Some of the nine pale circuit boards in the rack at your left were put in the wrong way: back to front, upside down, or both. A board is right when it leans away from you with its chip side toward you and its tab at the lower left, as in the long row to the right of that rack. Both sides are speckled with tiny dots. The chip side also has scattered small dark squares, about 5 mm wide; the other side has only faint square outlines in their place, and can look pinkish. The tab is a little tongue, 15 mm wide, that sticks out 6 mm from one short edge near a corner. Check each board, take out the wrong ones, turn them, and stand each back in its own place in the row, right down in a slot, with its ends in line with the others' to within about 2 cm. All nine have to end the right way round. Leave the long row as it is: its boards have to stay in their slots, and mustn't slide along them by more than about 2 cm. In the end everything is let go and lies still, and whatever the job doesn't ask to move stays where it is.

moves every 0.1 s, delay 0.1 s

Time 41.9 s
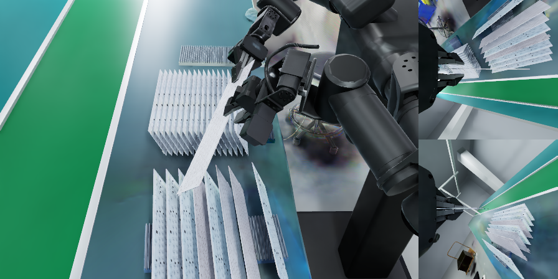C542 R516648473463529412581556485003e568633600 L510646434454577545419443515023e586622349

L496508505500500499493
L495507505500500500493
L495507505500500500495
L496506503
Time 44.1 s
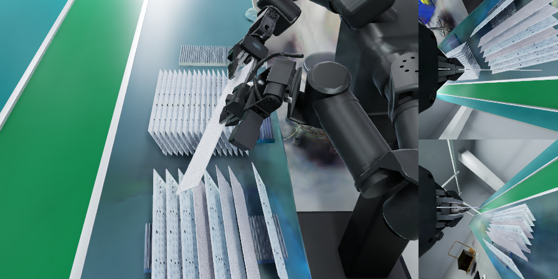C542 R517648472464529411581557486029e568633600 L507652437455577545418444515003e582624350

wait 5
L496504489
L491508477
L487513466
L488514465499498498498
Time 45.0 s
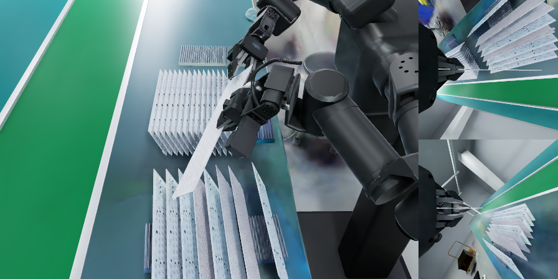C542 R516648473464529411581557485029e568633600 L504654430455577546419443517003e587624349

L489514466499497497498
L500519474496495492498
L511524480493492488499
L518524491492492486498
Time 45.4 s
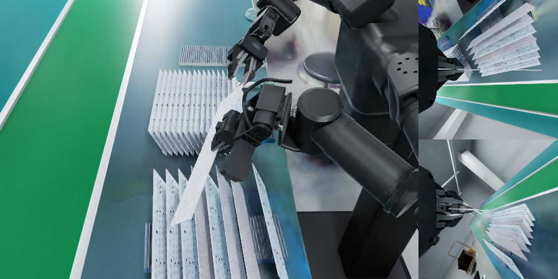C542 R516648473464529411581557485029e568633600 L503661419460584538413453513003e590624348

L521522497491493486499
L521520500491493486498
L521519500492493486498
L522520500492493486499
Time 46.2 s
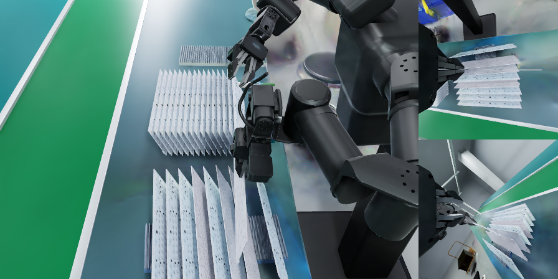C542 R516648473464529411581557485029e568633600 L521679416493599509400493499003e571628354

L519524497492493485499
L511530497495496485498
L505535498498498485498
L503533498499498487499e488501508
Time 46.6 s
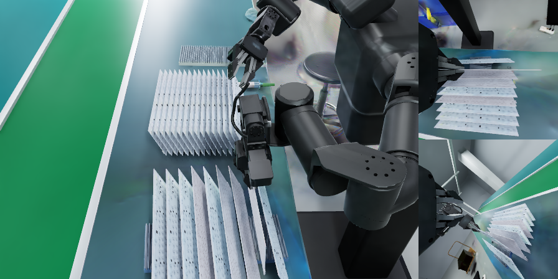C542 R516648473464529411581557485029e568633600 L525690416513599502401513493003e563628359

L502534499500499488498e488499508
L497532498500500489499
L498533498500499489498
L501522499500499492498
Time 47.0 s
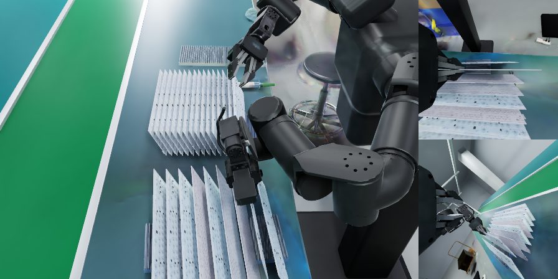C542 R516648473464529411581557485029e568633600 L525703416528596502404528493003e559629362

L504518499500500494499e493497505
L505518500500500496498e493494504
L504516498499499497499
L504513499500499497499
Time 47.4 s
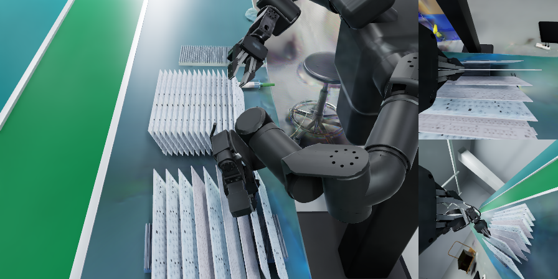C542 R516648473464529411581557485029e568633600 L526710416533594503406533492003e556630364

L504512500
L504510500500500497498e496497503
L504507500e496495503
L501504498
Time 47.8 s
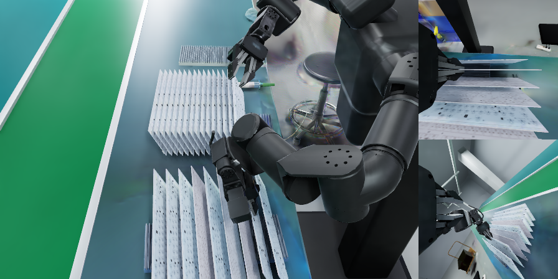C542 R516648473464529411581557485029e568633600 L527714416536593503407536493003e555631365

L502504499
L503504500
L504504500
L503504500
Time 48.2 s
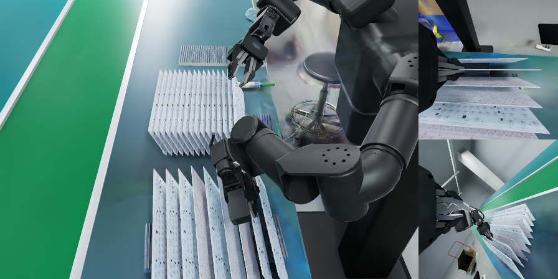C542 R516648473464529411581557485029e568633600 L527716416536593503407536493003e555631365

L503503500
L503502500
L502501500
hold
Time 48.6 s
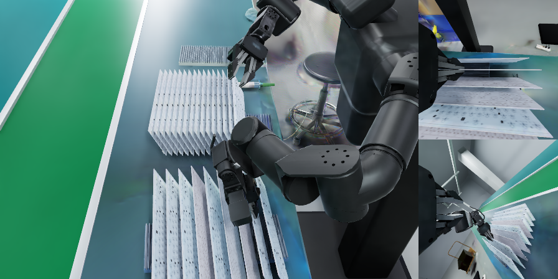C542 R516648473464529411581557485029e568633600 L528717416536593503407536493003e555631365

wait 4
L501501500
L502502500
L502503500
L501502500
hold
L500501500
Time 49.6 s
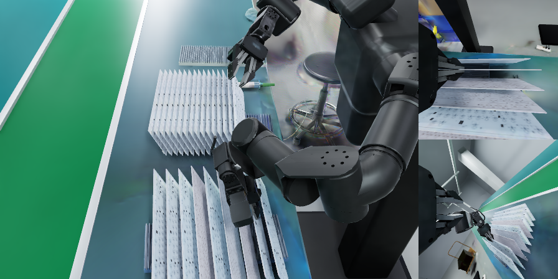C542 R516648473464529411581557485029e568633600 L529718416536593503407536492003e555632365

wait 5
L500501500
L500502500
L501503500
L501503500
L501502500
L501503500
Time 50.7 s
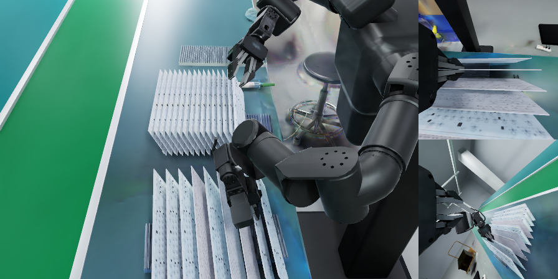C542 R516648473464529411581557485029e568633600 L529719416536593503407536492003e555632365

L501504500
L501502500
hold
hold
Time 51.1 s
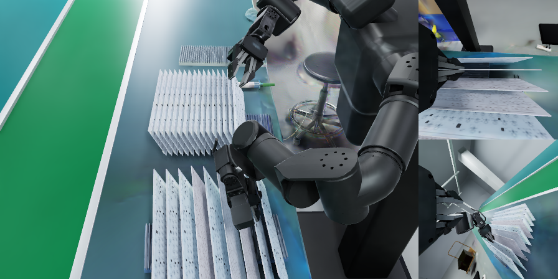C542 R516648473464529411581557485029e568633600 L529720416536593503407536492003e555633365

hold
L501502500
L501504500
L501503500500500500514
L501501501500500500508
L495489500500500500513
L489478499500500500508
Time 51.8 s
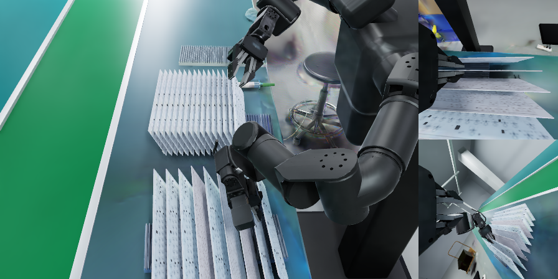C542 R516648473464529411581557485029e568633600 L530720416537593503407537492011e555632365

L479467498500500501509
L474463496500500501505
L475479496
L481497496e492487507
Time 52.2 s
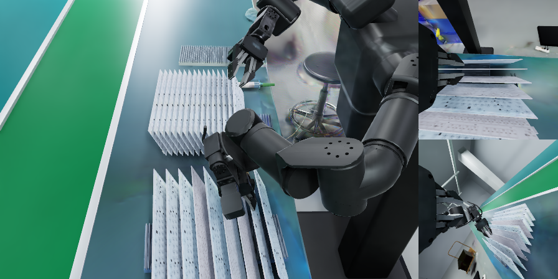C542 R516648473464529411581557485029e568633600 L521707415536593504407536493020e554626366

L489505496e492490507
L490503495
L492503497
L494503498
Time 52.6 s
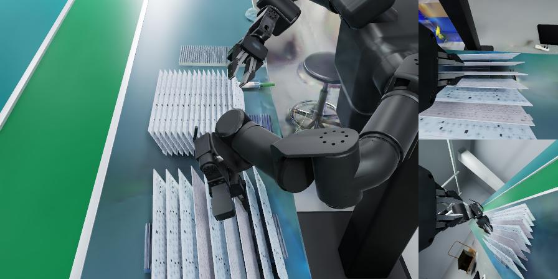C542 R516648473464529411581557485029e568633600 L517709414536593504407536493020e552624367

L495502498
L496503498
L495503498e495493505
L495503498e495492505
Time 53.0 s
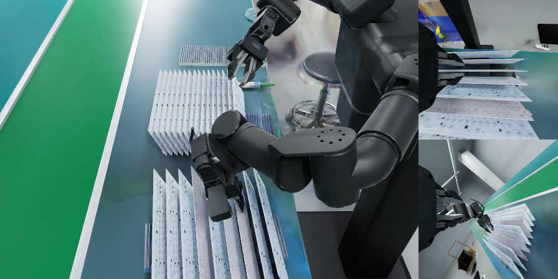C542 R516648473464529411581557485029e568633600 L516709414536593504407537493020e551624368

L495500497
L498501499
hold
hold
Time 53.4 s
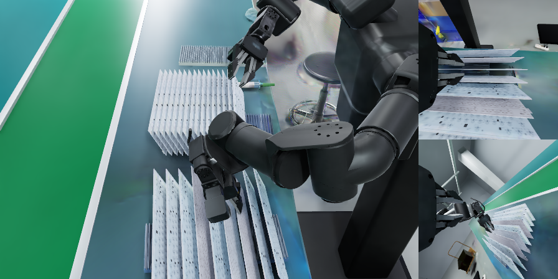C542 R516648473464529411581557485029e568633600 L515710413536593503407536493020e550622369

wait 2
L504510500
L507517502
L509516502
L507513502500500499495
L506511501500499500495
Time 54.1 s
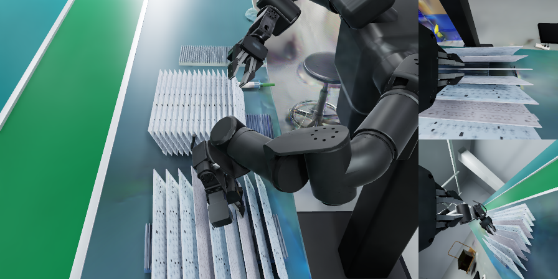C542 R516648473464529411581557485029e568633600 L517716414536593503407536492019e550625369

L505510501
L504508501
L503506501
L503505501
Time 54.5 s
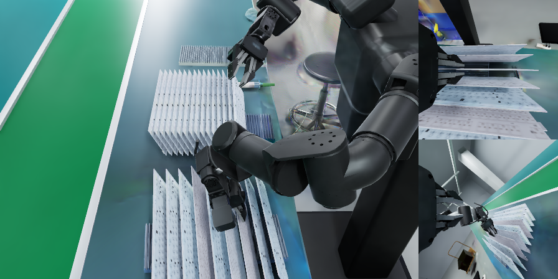C542 R516648473464529411581557485029e568633600 L519719414536593503407536492016e550627369

L503504501500500500493
L504503501500500500493
L504503501
L502502500
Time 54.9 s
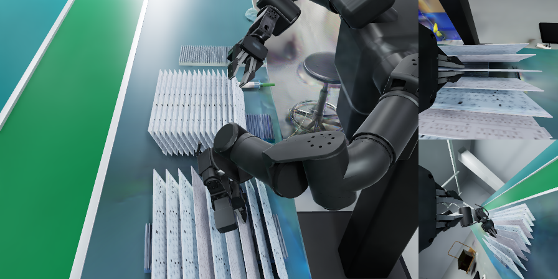C542 R516648473464529411581557485029e568633600 L520721414536593503407536492008e550627369

L501501500500500499492
L501500500500500500493
hold
hold
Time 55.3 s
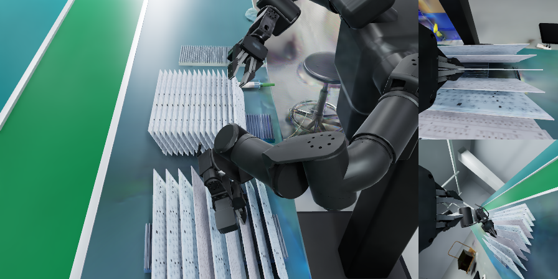C542 R516648473464529411581557485029e568633600 L520721414536593503407536492003e550628369

hold
hold
L498493500
L496486500
L496473499500500504498
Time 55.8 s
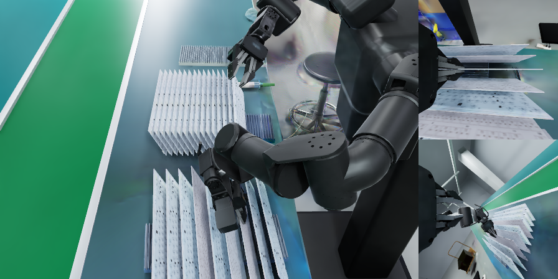C542 R516648473464529411581557485029e568633600 L520720414536593503407537492003e551627369

L498464499499500507498
L497454500499500511498
L496448500500501513498
L494445500500500515499
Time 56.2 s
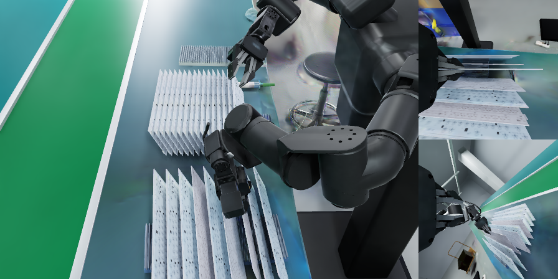C542 R516648473464529411581557485029e568633600 L520705413527596502404527491003e555620365

L493445501499500516498
L489450502500496516498
L487456501502493516498
L485467501503490515499
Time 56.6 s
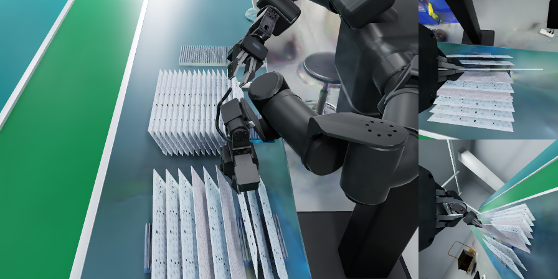C542 R516648473464529411581557485029e568633600 L516684413504600502401504485003e561613361

L484474502503488513499
L485479502503487512499e499502500
L485480502504488512499e501491501
L489486501505478507499
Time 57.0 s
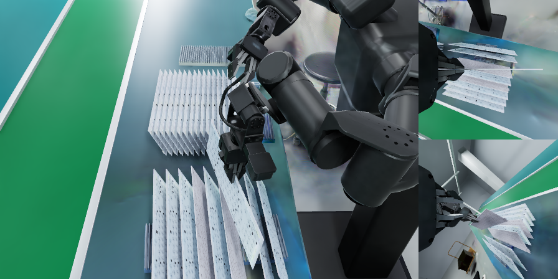C542 R516648473464529411581557485029e568633600 L511676414487599505406489468003e562612360

L493490499505467501499
L497494499508450497499e499468509
L498493499510434496498e510468502
L496490497512419496499e522475493
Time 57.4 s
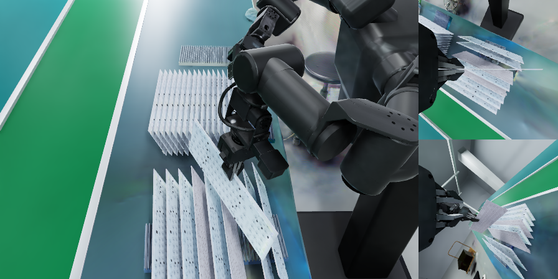C542 R516648473464529411581557485029e568633600 L511677415484598508416491447003e562608361

L493487491512405494499e533488483
L493487482512394490499e542504475
L496491475512389486498e547518471
L502496471513390482499e546525472
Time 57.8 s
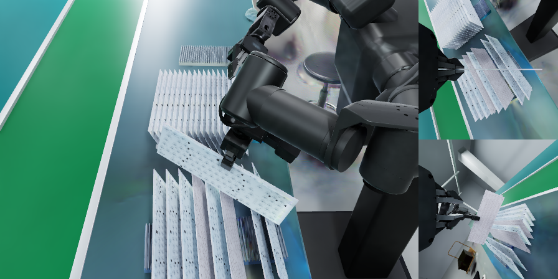C542 R516648473464529411581557485029e568633600 L506673420475596513478507403003e569606357

L511502475514402481499e539526478
L517505480511426483499e529521485
L518506485511432485499e520517490
L514504491508452490499e512511494
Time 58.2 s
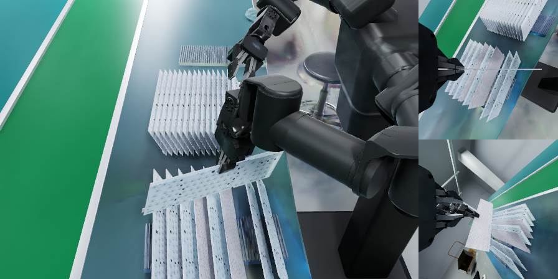C542 R516648473464529411581557485029e568633600 L506673415479598507554517417003e578611352

L509502497507456494499
L504500501505471498499
L501498503504475499499
L500498501505468499498
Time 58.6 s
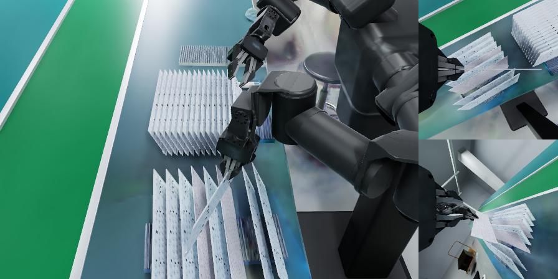C542 R516648473464529411581556485029e568633600 L509674413485599506593517466003e578612352

L505504502502476495499
L510511503499487492499e481499508
L511515503498489490499e479501509
L512516504498488489499
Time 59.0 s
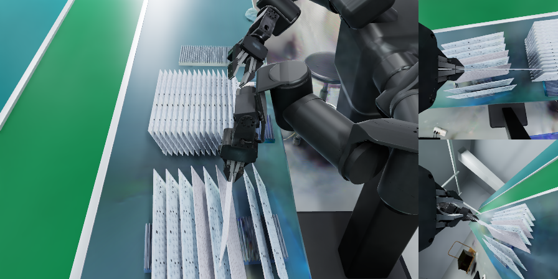C542 R516648473464529411581556485029e568633600 L513678413494600503600506494003e571611355

L509521503498489488499
L507526502499491487498
L504532501500494487499
L500535501500496487498
